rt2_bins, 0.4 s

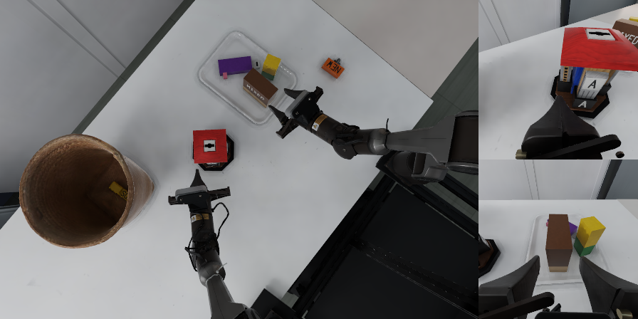R 388 -201 100, 86 -4 -50, -4 -100 0, 58. L 440 99 68, 66 -58 -47, -67 -74 -2, 0. Camera 335 44 938, 5 -6 -100, -77 -64 0

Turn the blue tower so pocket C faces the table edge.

0 128 128 128 128 128 128 107 109 116 128 127 129 135 255
